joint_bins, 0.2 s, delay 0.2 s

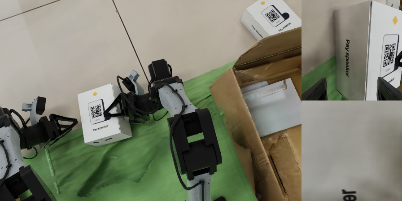R joints -12 116 68 -39 -67 7, 377 -82 69, 21 90 -38, -15 -36 -92, 75. L joints 5 133 98 -69 62 20, 412 46 67, -3 -89 -46, -11 -46 88, 55. Camera 37 -24 1262, 27 -14 -95, -46 -89 0

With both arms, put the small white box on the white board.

128 128 128 127 128 128 90 118 122 115 152 129 108 142
